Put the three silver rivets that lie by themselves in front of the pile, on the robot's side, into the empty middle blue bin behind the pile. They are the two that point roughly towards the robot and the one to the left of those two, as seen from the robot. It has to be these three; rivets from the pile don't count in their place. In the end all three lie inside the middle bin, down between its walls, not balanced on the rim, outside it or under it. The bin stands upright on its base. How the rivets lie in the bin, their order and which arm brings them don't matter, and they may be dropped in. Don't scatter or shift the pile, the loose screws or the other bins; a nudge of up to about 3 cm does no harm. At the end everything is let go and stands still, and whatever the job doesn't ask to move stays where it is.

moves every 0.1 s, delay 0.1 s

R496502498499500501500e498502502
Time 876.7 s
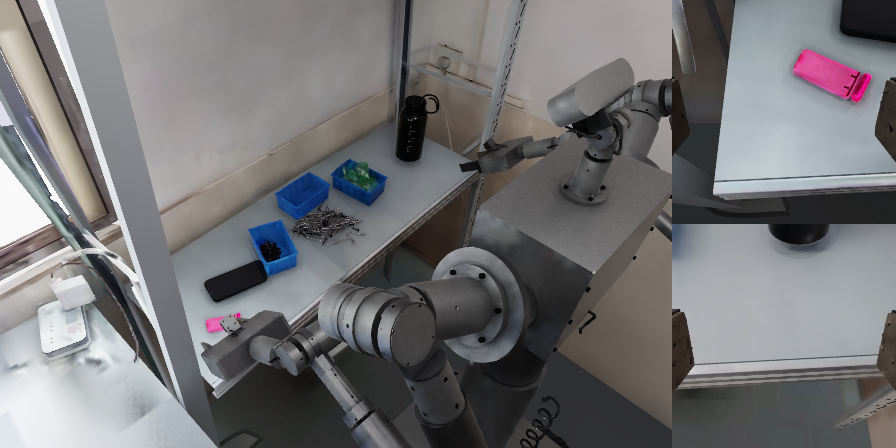C543 R599716548444560557572502569078e702695441 L440716396445562556572500570078e548695297

R486507493496499502500e495506506 L500504499
R471512486492498503500e488514514 L500504498
R457516479489497504500e481520521 L501502499
R444518471487496504500e474524526 L501502499
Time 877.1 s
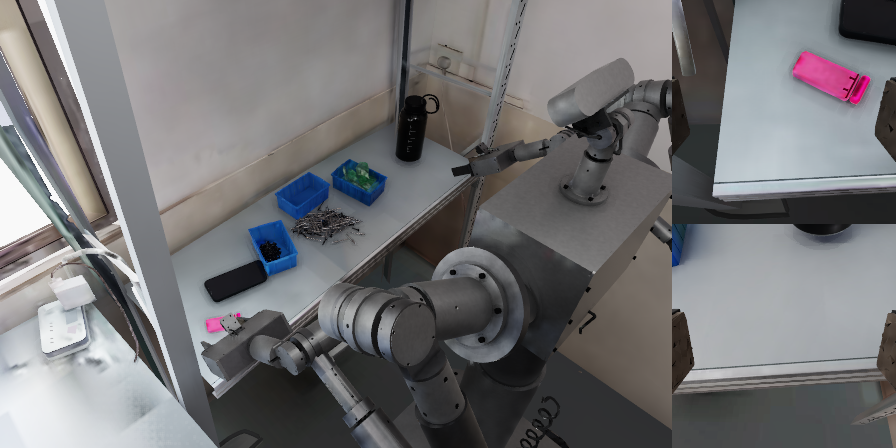C543 R591720545441563551571510569078e698699446 L440716397445562556572500569078e548695297

R436518464486495503500e467525530 L500503499
R428515456485493502500e460525535 L500502499
R428512450486492500500e455522537
R430508448488493498500e450519539
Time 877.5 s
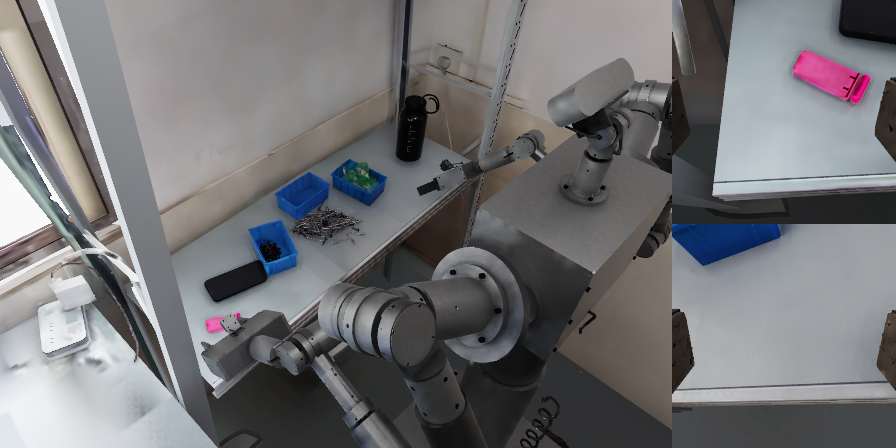C543 R563728529436570532565529570078e682709459 L440716397445562556572500569078e548695297

R433503447491494496500e445515540
R442500449495494493500e443509539
R448496453499495493500e441503537
R457493461502498492500e443498533
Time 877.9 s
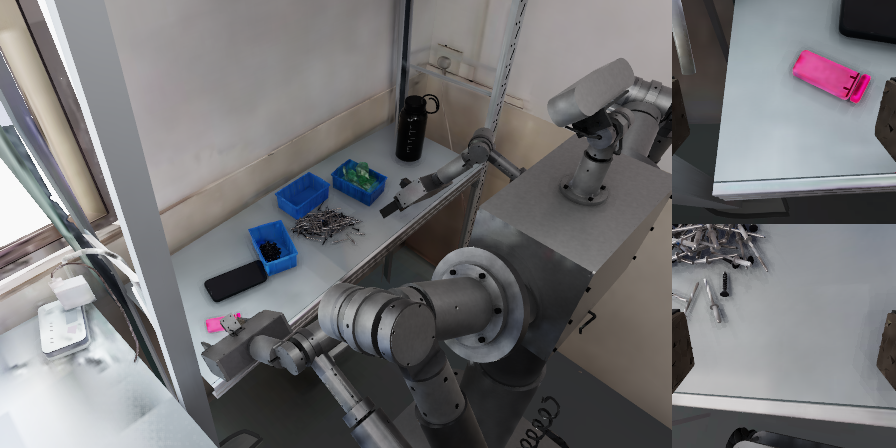C543 R536730507439578518563533571078e659715476 L440716397445562556572500569078e548695297

R466492469504500492500e446493529
R472489477506501494500e452490525
R478488484507502496500e459489520
R484489490507503497500e467489515
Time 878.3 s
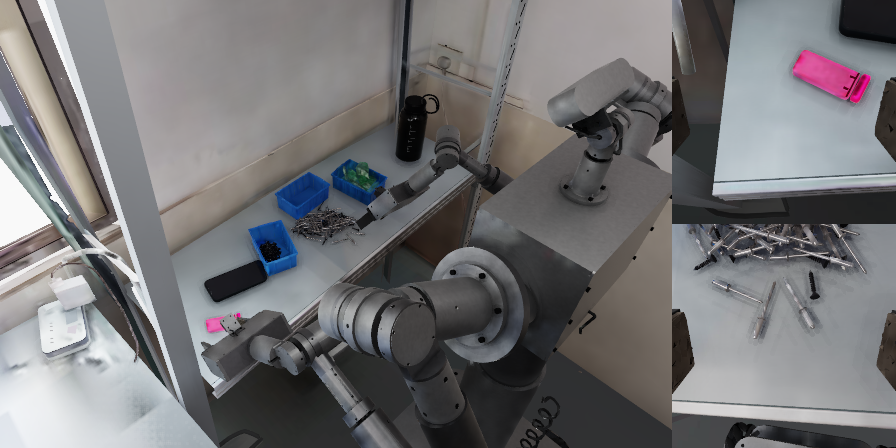C543 R521726495448582523566522571078e637712488 L440716397445562556572500569078e548695297

R489492494506502498500e475491511
R495495496504501499500e486495506
R499498498e495498501
hold
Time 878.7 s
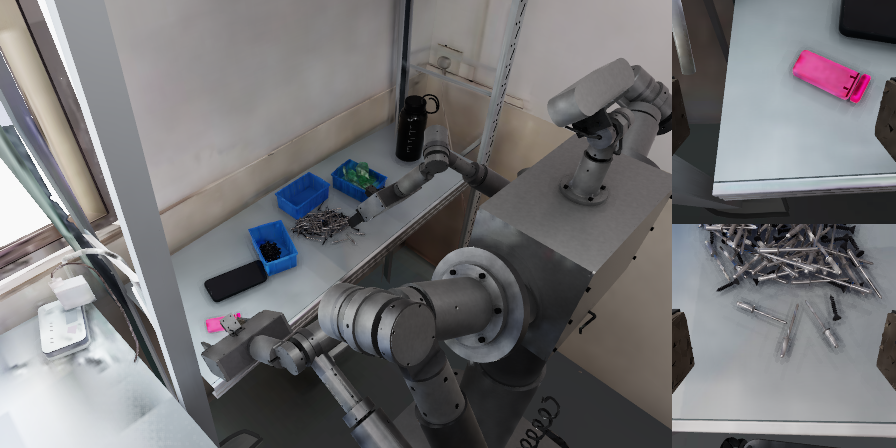C543 R516722493450581531569515571078e627709492 L440716397445562556572500569078e548695297

R502502499
R502502499
R502502499
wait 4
R498506500496502495489
R496512500492505490489
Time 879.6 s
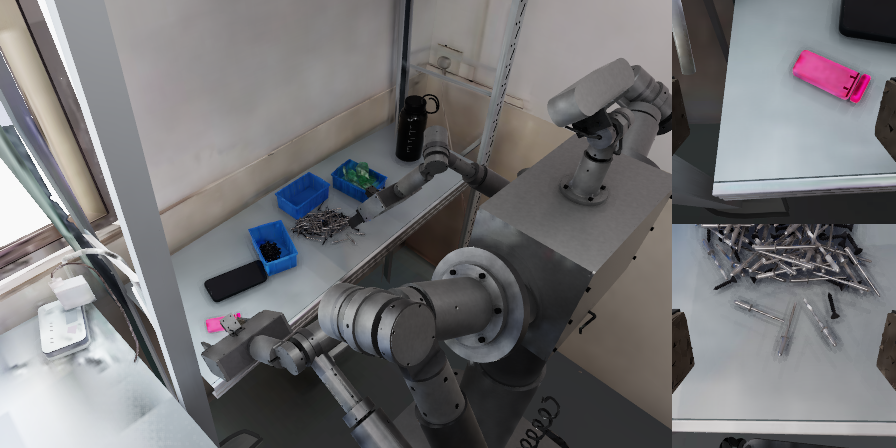C543 R517724493453583530570514570074e626708492 L440716397445562556572500569078e548695297

R496508500494504492495
R496507498494503493486
R496510499493505492487
R496508500494504493500
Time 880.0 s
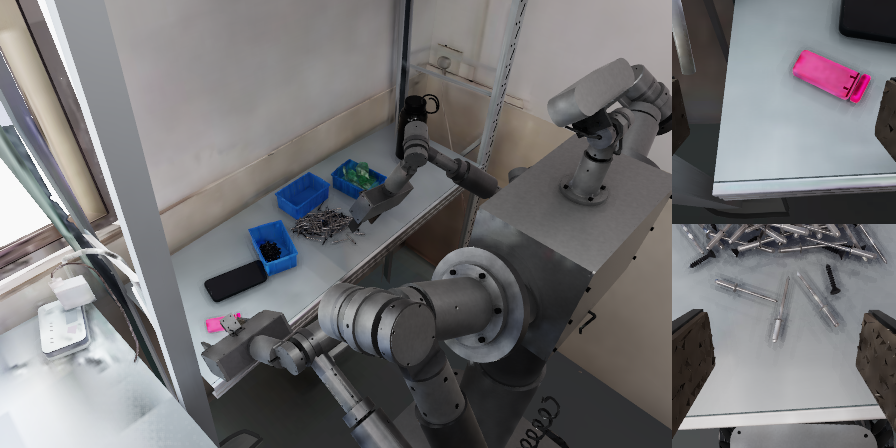C543 R516728493466591524576512564058e619705490 L440716397445562556572500569078e548695297

R496507499494503493487
R497508499494504493487
R497507500495503494495
R497506500495502495500
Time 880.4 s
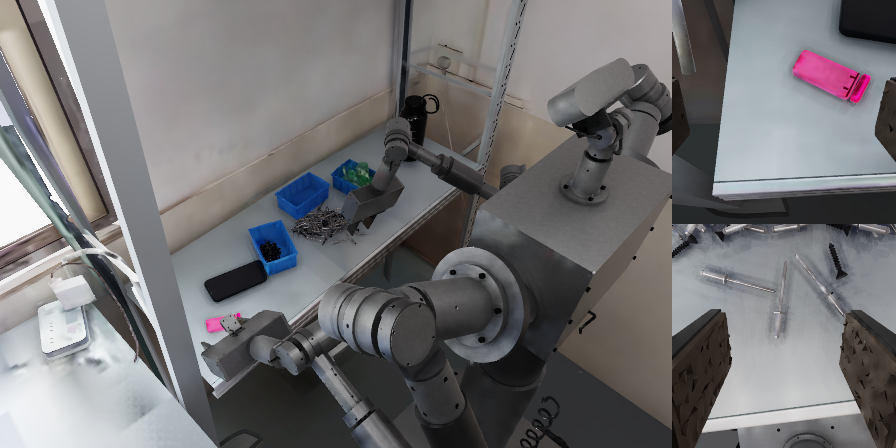C543 R514732493477596518581509559045e612702488 L440716397445562556572500569078e548695297

R497505499496503495487
R498505500496503495488
R497504500496502496500
R498504500497502496500
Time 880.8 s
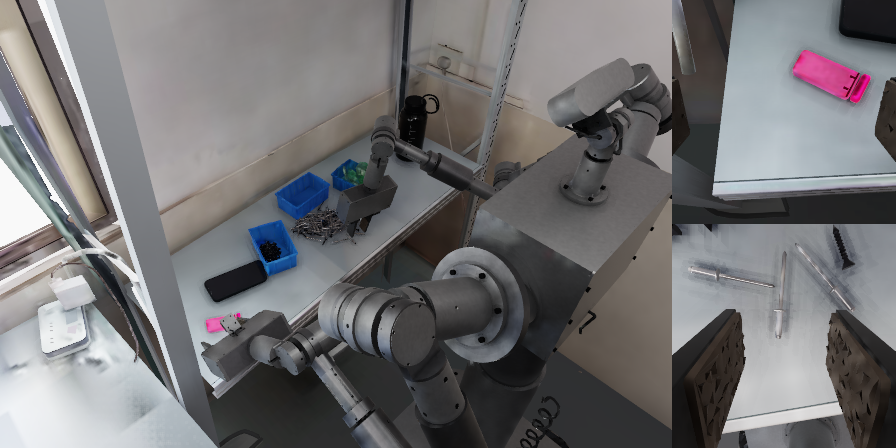C543 R513735493485598512583506555033e607699488 L440716397445562556572500569078e548695297

R498504499497502497500
R498504500497502497500
R499502500498501498500
R499502499498501498487
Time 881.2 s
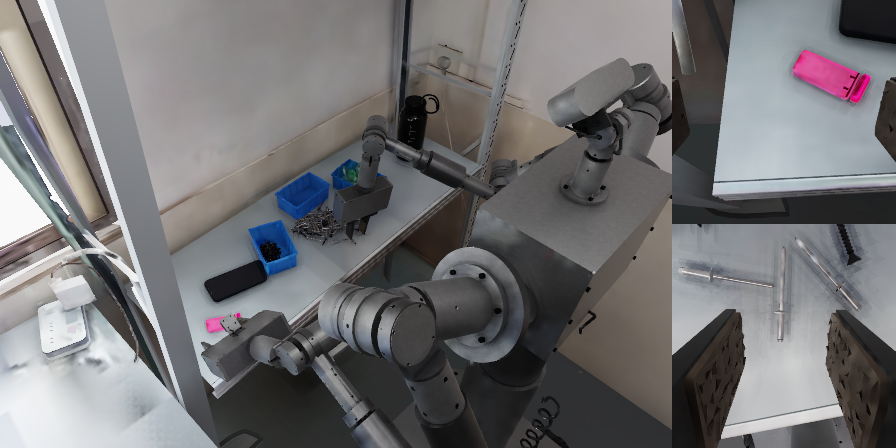C543 R513736493490599508585504552033e604696488 L440716397445562556572500569078e548695297

R499504500498501497487
R498503500498501497495
R498503500497502497500
R498503500497502497500
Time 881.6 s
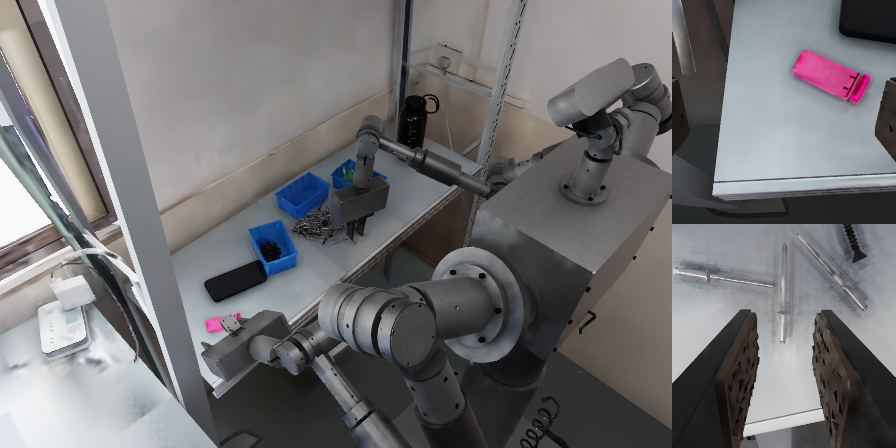C543 R512738492494600505586503551021e601694488 L440716397445562556572500569078e548695297

R498503500498502497500
R498503500498502497500
R499504499497501497500
hold
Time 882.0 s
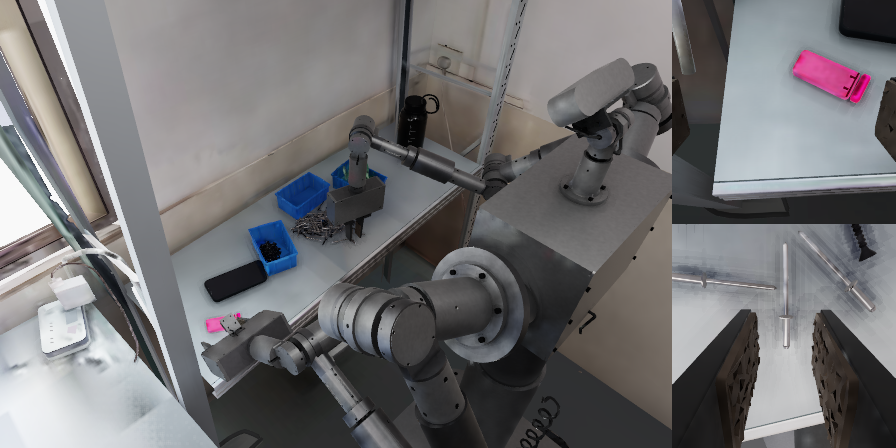C543 R512739492499600501588500548021e599692489 L440716397445562556572500569078e548695297

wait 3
R500501500
R500503500
R500504500
R500504500500499500500
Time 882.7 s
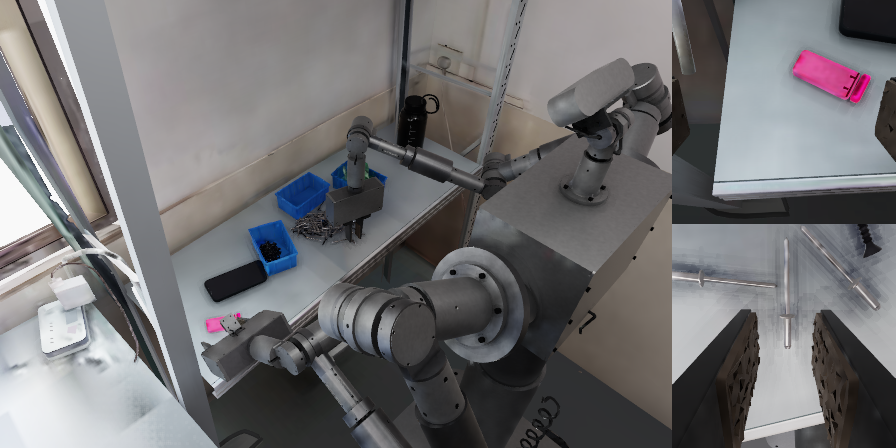C543 R512740492500600500588500548021e598691489 L440716397445562556572500569078e548695297

R500504500
R501504500
R501504500500499500500
R500503500
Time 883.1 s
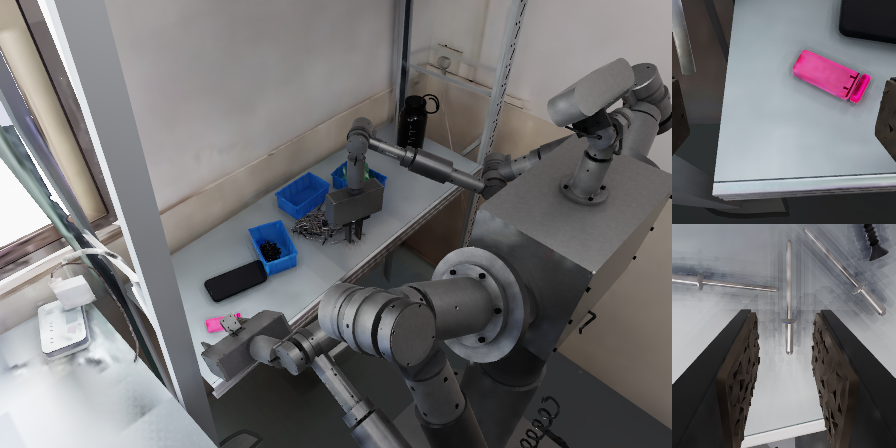C543 R511741492499600500587500548021e598692489 L440716397445562556572500569078e548695297

R500503500
R500504500
R500505500
R501504500500499500500
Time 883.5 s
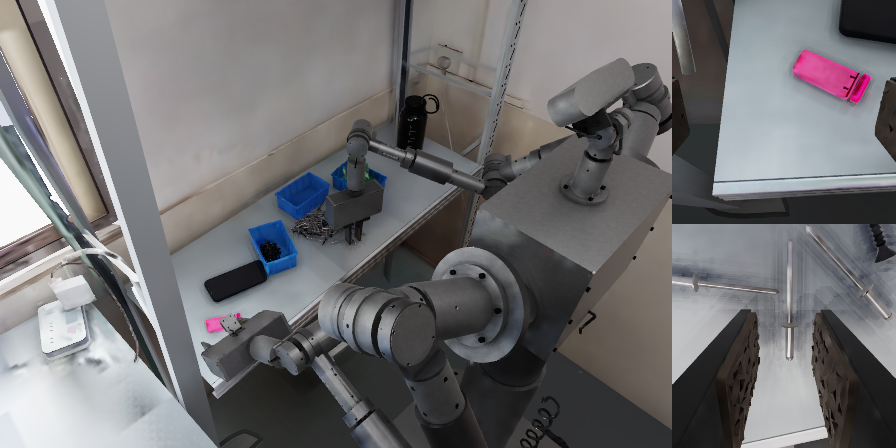C543 R511743492499600500587500549021e599692489 L440716397445562556572500569078e548695297

R501503500
R500504500
R500504500
R500503500
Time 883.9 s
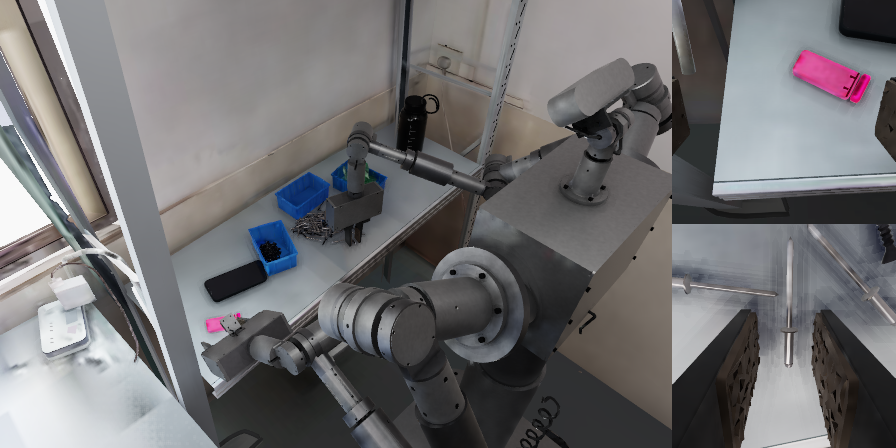C543 R512744492499600500587501550021e599692489 L440716397445562556572500569078e548695297

R500504500
R500504500
R500500500
R500500500
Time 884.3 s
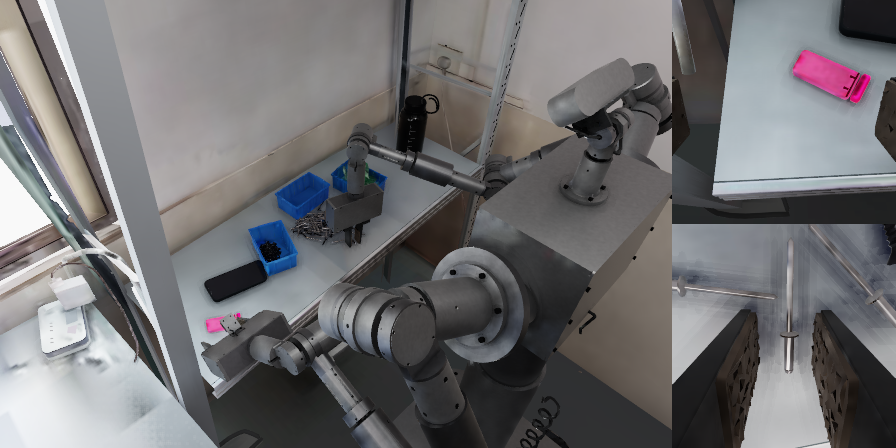C543 R512745492499600500587501550021e599693489 L440716397445562556572500569078e548695297

R501501500
R500499500
hold
hold
R501499500500500500479
R500499500500500500479
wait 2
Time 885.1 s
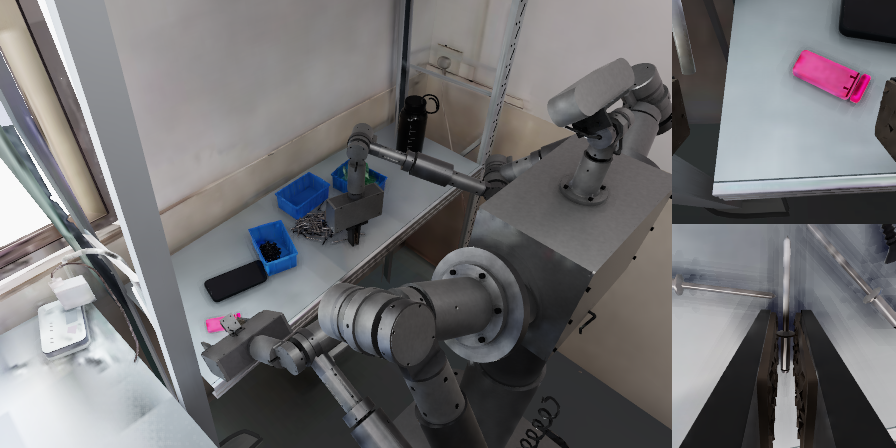C543 R512745492499600500587500550005e599693489 L440716397445562556572500569078e548695297

hold
R500489500
R500478500
R492475516503495505496
R483475532506491510496
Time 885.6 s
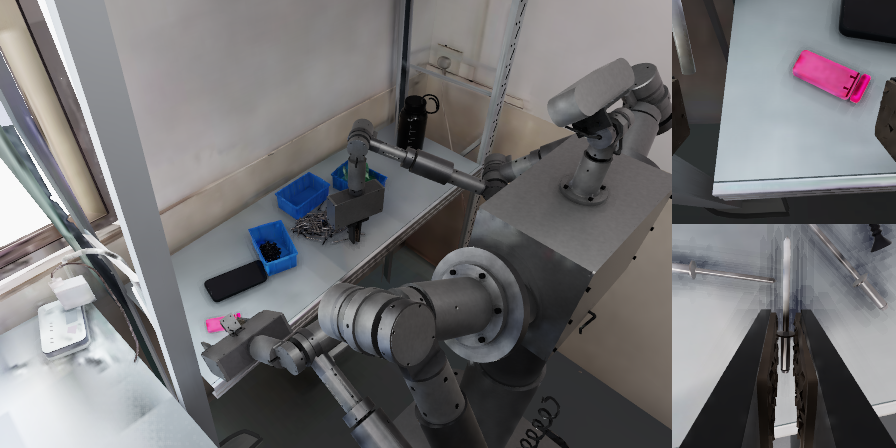C543 R512740492499600500586501552005e599692490 L440716397445562556572500569078e548695297

R481475538506490511496
R481474538506489511496
R482474538506490511496
R482475537506490511496
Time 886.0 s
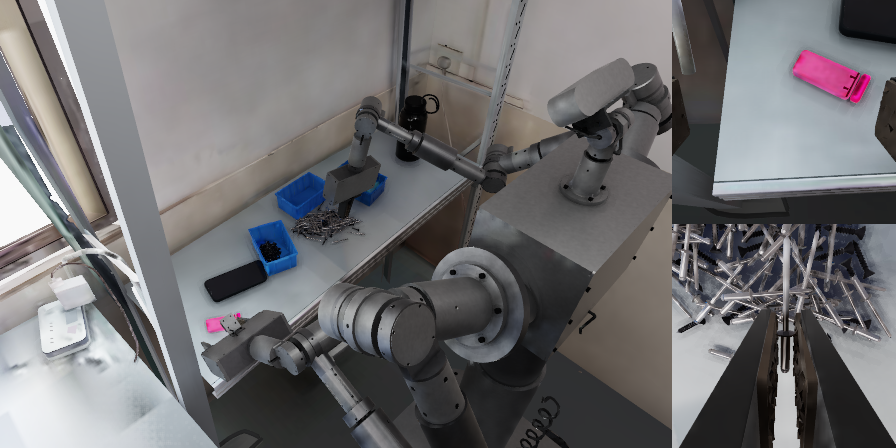C543 R503729507482598507575509565005e600691498 L440716397445562556572500569078e548695297

R481475538506490511496
R481474539507490511496e504497515
R490485522504494506496e502499505
R498497506
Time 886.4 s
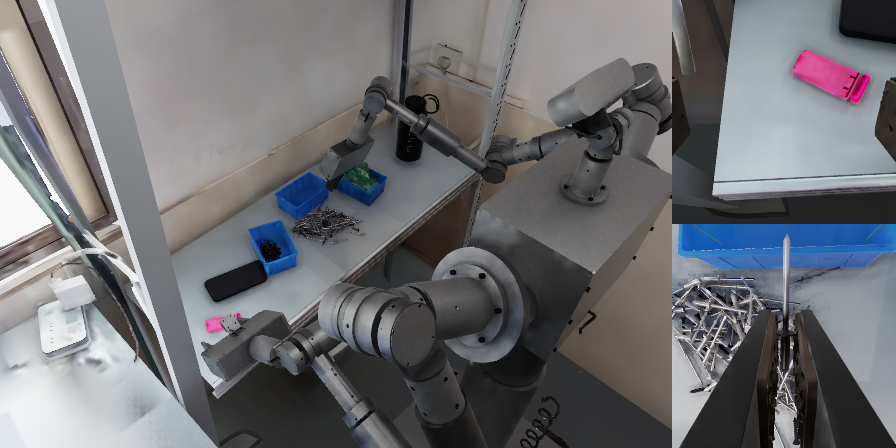C543 R495718522465593512562514577005e602690505 L440716397445562556572500569078e548695297

hold
hold
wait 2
R497502504
R493505508501499501496
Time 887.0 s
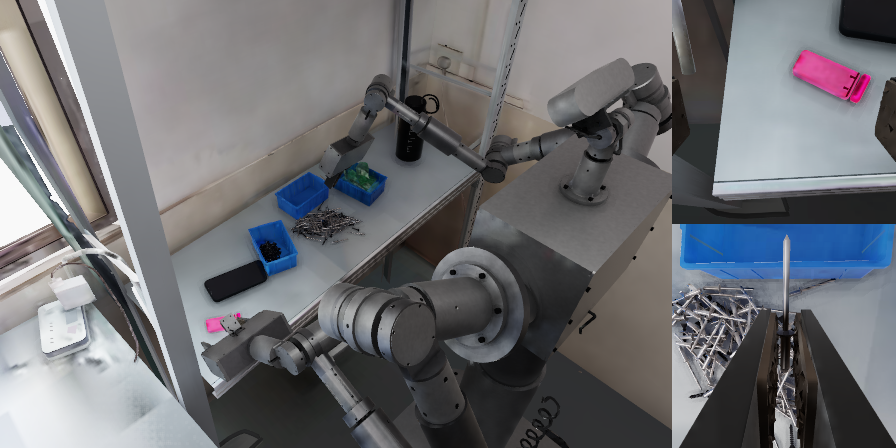C543 R495718523464593512562514577005e602689505 L440716397445562556572500569078e548695297

R491506509
R492506509500499501496
R492507509500499501496
R492506509501499501496
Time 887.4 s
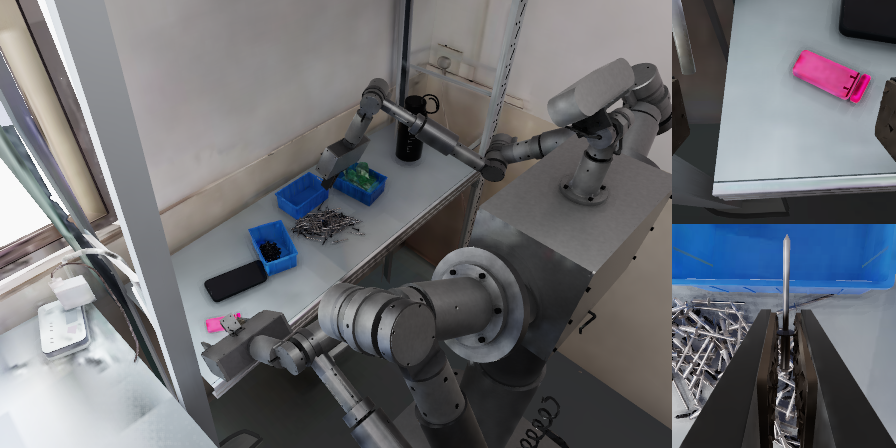C543 R492722527463592512561514578005e602689506 L440716397445562556572500569078e548695297

R492506509
R492506510501499502496
R492506509e499500497
R492507509500499501496e497498497
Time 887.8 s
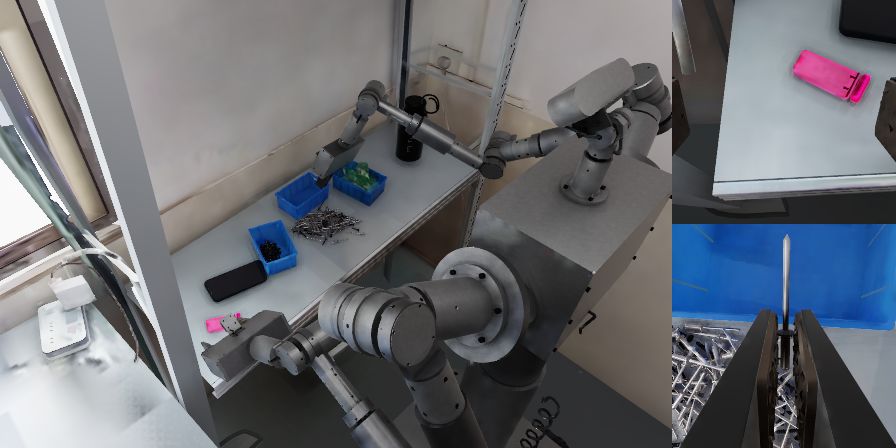C543 R488723531461591513559514580005e601688507 L440716397445562556572500569078e548695297

R492507509
R492508507501499501496
R492508507
R493509507
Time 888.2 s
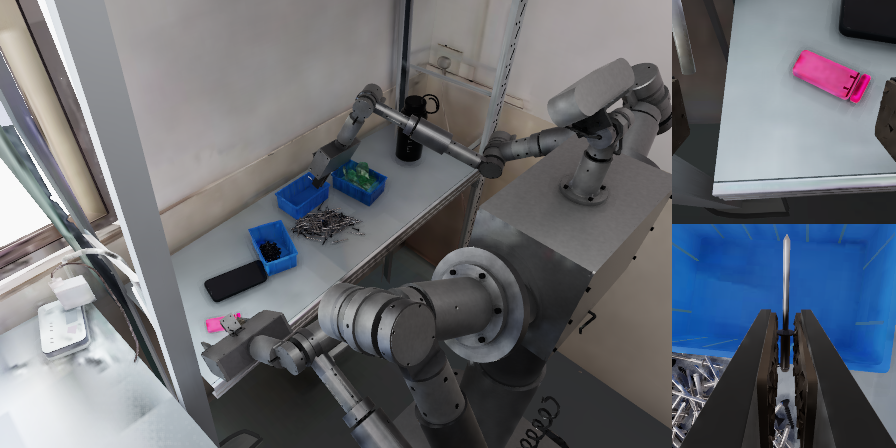C543 R485728535460590513558514580005e600687507 L440716397445562556572500569078e548695297

R493508507500499501496
R493509505
R495512503
R495513503
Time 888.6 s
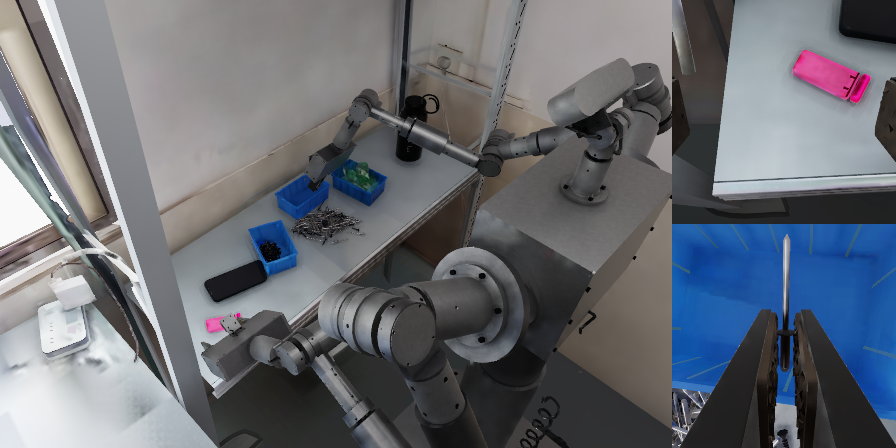C543 R482732537458590513557515581005e599686507 L440716397445562556572500569078e548695297

R495513503
R495512502
R497506501500500500516
R499500501500500500516
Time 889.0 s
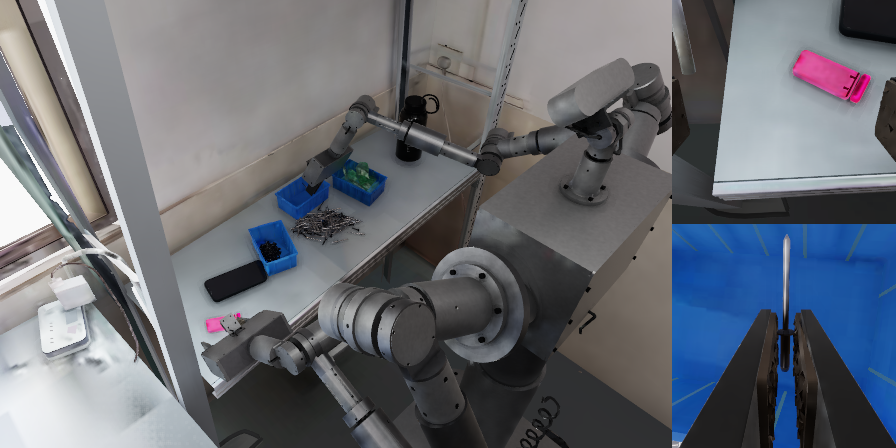C543 R480737538459590513557514581010e598685507 L440716397445562556572500569078e548695297

R500499500500500500505e498500495
Re498501495
hold
hold
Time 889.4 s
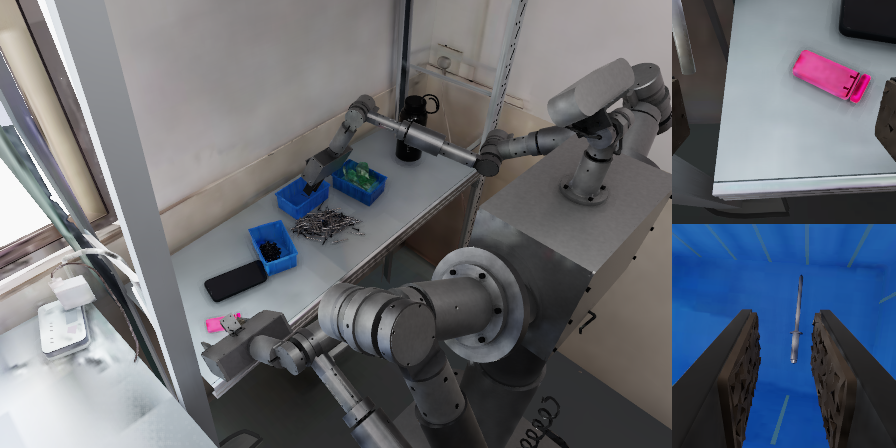C543 R479736539458590513557515581020e598685506 L440716397445562556572500569078e548695297

R507482496
R515464492
R527464487
R536467483
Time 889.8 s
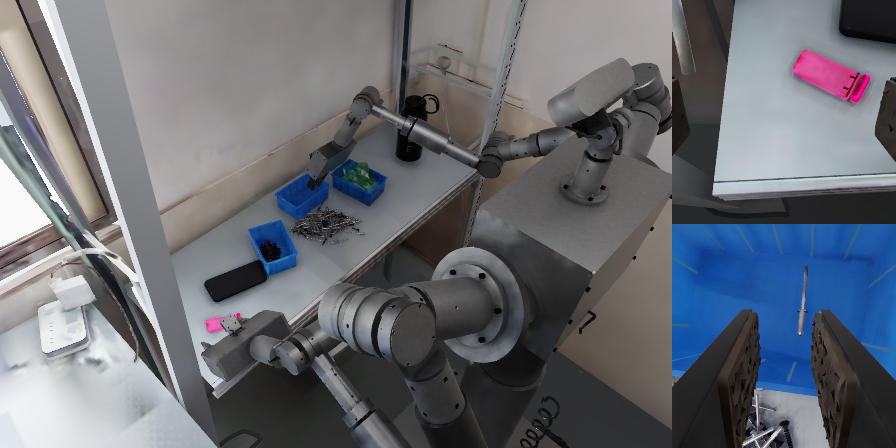C543 R484726535458590513556515581020e599687506 L440716397445562556572500569078e548695297

R523484490
R506497498
hold
hold
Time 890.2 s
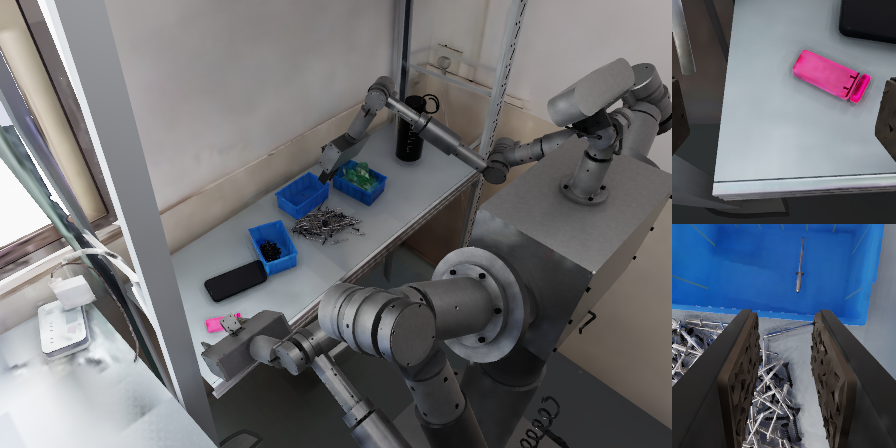C543 R491720532458590513556515581020e603690505 L440716397445562556572500569078e548695297

hold
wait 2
R508508490500497496500e500502495
R527527465500489486500e500507484
R548542440499480476500e500511472
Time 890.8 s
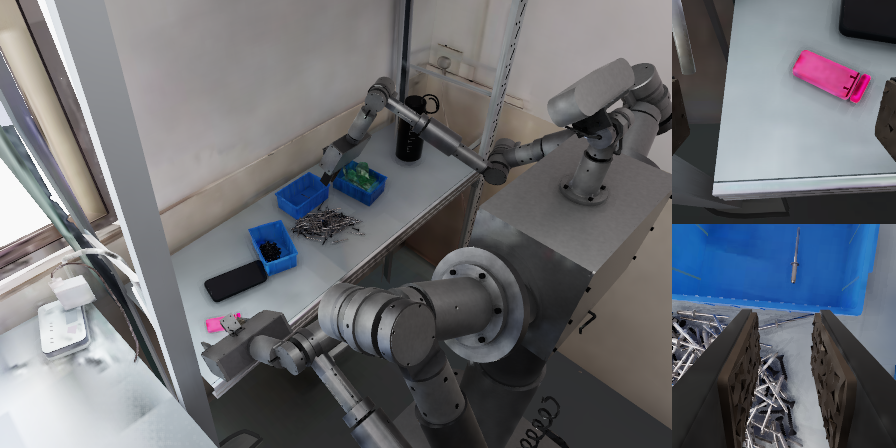C543 R495723529463592512554511583020e603691503 L440716397445562556572500569078e548695297

R561542426497475472500e500512464
R560530434496478475500e501510467
R540516457497486484500e501506478
R515506483498494494500e500502491
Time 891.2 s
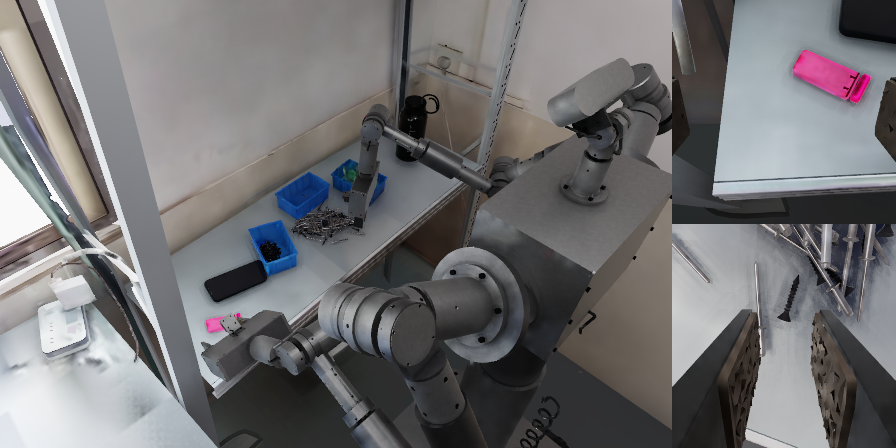C543 R518738502497600501526500596020e604695491 L440716397445562556572500569078e548695297

R503501496
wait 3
R500502500
R500503500
R500504500
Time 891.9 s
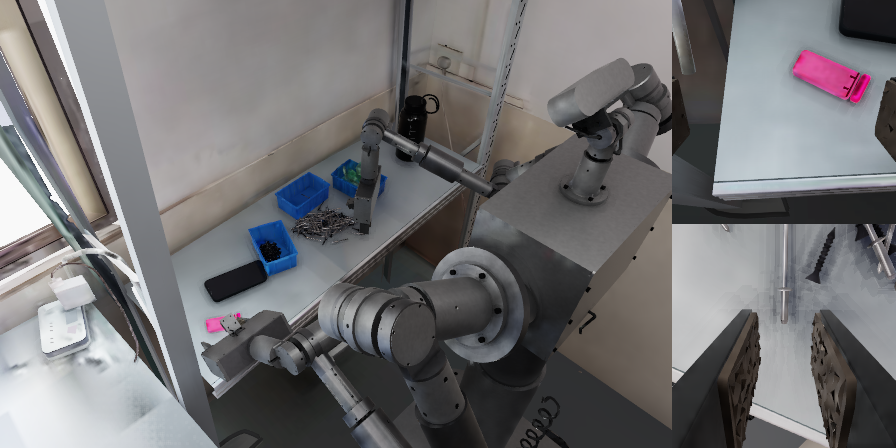C543 R520739500499600500523500597020e604696489 L440716397445562556572500569078e548695297

R500502500
R500503499
R500504499
R501504500
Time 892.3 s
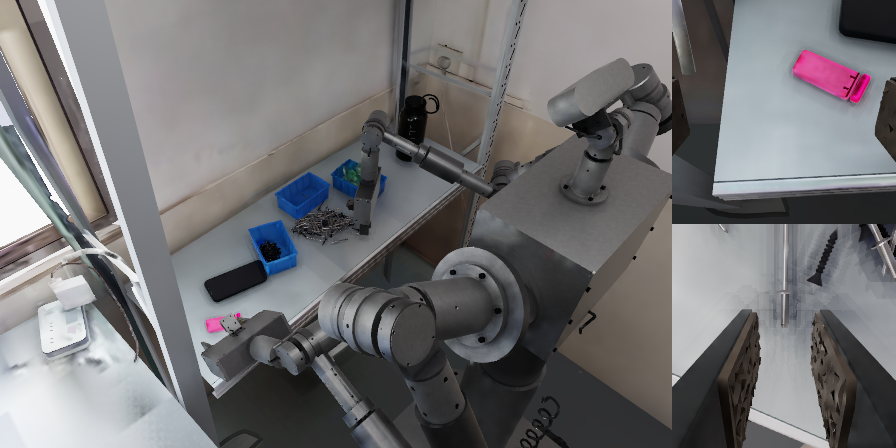C543 R520740500499600500523500597020e604696489 L440716397445562556572500569078e548695297

R501502500
R500502500
R500504500
R500504499
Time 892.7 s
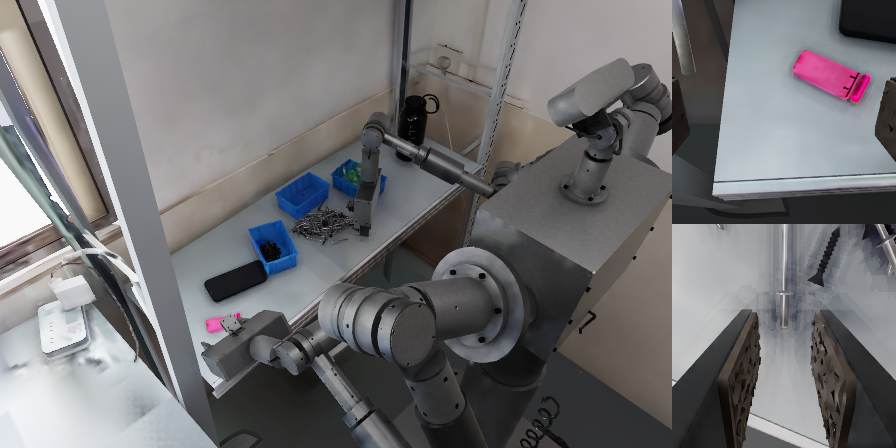C543 R520741500499600500523500597020e605697489 L440716397445562556572500569078e548695297

R500502499
R500502500
R500504500
R501504500
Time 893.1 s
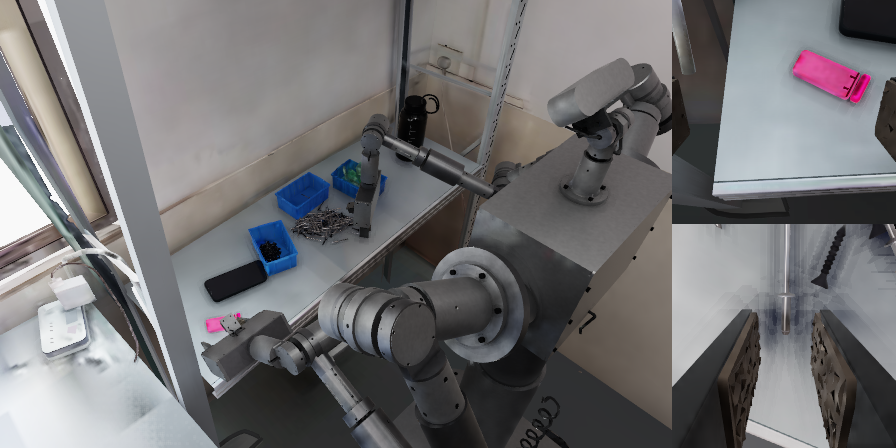C543 R520743499499600500523500597020e605697489 L440716397445562556572500569078e548695297

R501502500
R500503500
R500504500
R500504500
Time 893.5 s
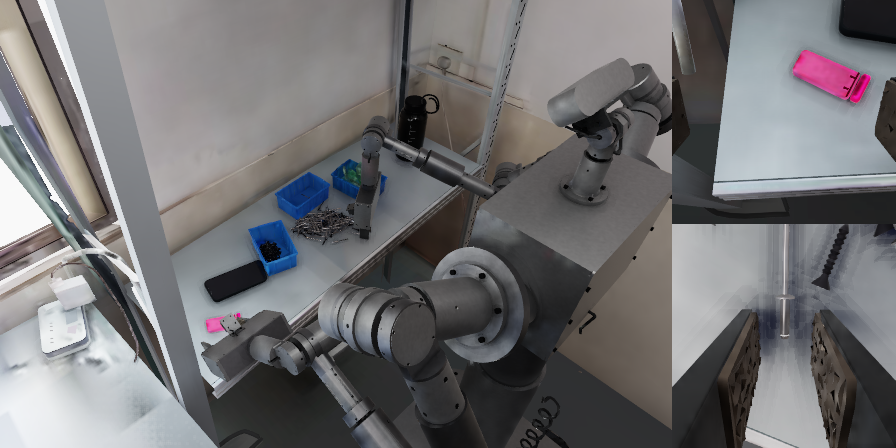C543 R520744499499600500523500597020e606698488 L440716397445562556572500569078e548695297

R500502500
R500502500
R500504500
R500504499
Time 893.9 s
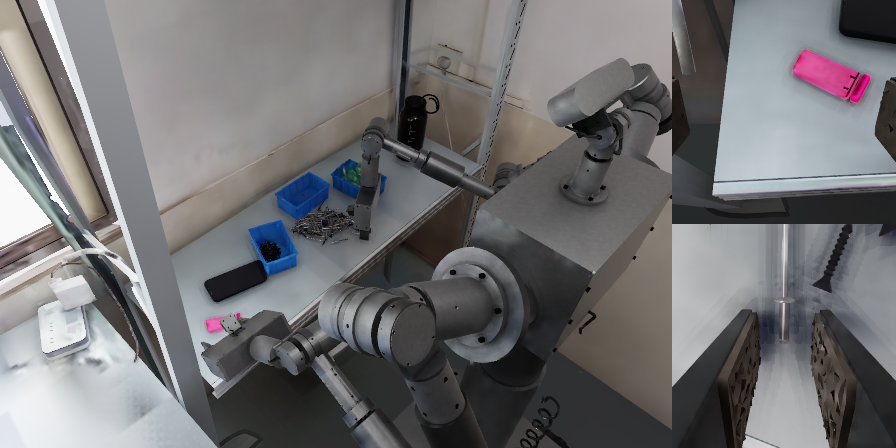C543 R520745500499600500523500597020e606698488 L440716397445562556572500569078e548695297

R500500500
R500500500
R500501499
R500499500
R501498500
R501498500
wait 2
R500500500500500500480
R500500500500500500480
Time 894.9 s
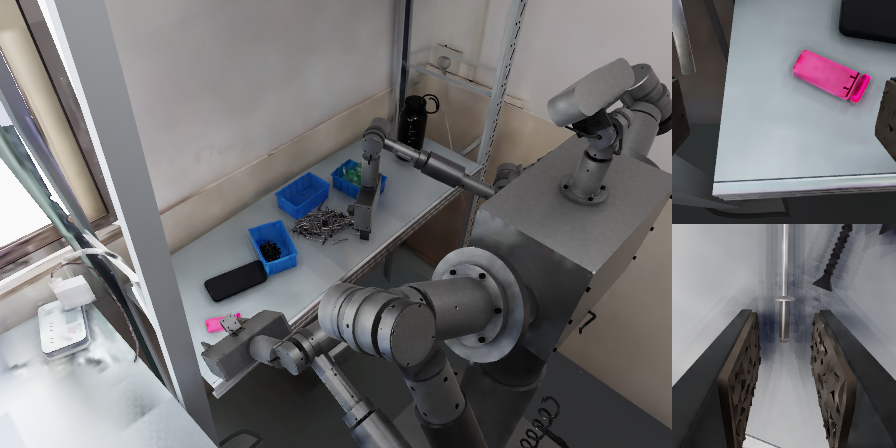C543 R521745500499600500523500597012e606698488 L440716397445562556572500569078e548695297

hold
hold
hold
hold
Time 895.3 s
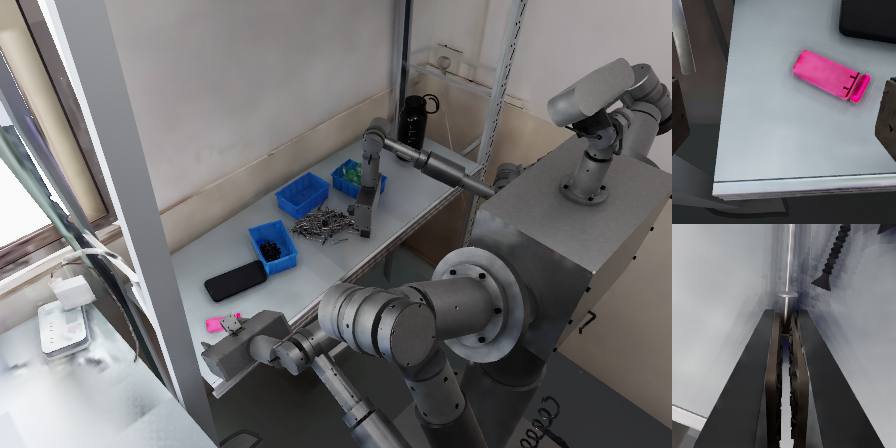C543 R521745500499600500523500597002e606698488 L440716397445562556572500569078e548695297

R500489500
R500478500
R488476513502497505499
R475475526505493510499
R472474531506492511499
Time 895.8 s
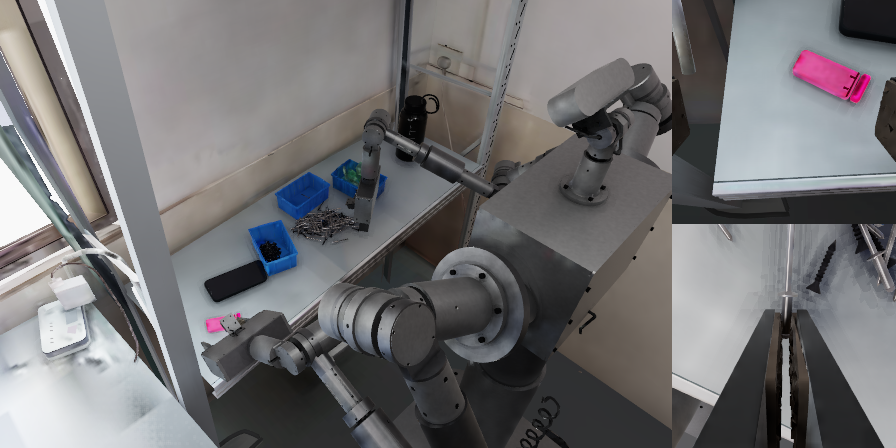C543 R518738502495600502519499598002e605696490 L440716397445562556572500569078e548695297

R472474530506492511499
R472475531506492511499
R471475531505492512499
R472474531505493512499
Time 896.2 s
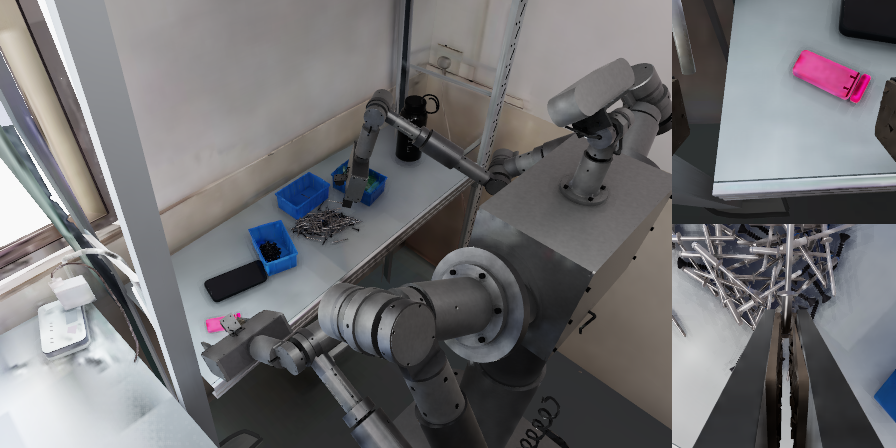C543 R505727515477597508507493600002e603693497 L440716397445562556572500569078e548695297

R473474530506493511499
R484485517503496506499
R496495505
hold
